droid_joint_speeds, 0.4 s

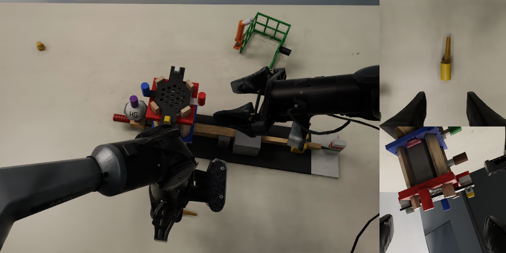R joints 11 91 -47 80 56 84, 294 -57 196, 21 86 -47, -85 39 34, 90. L joints -58 98 -58 0 54 41, 156 48 75, 0 0 -100, -99 14 0, 40. Camera -4 23 705, 44 -2 -90, -1 -100 1

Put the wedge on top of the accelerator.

[0.00, 0.00, 0.00, 0.00, 0.00, 0.00, 0.10, -0.02, 0.25, 0.15, 0.04, -0.38, -0.08, 0.60]
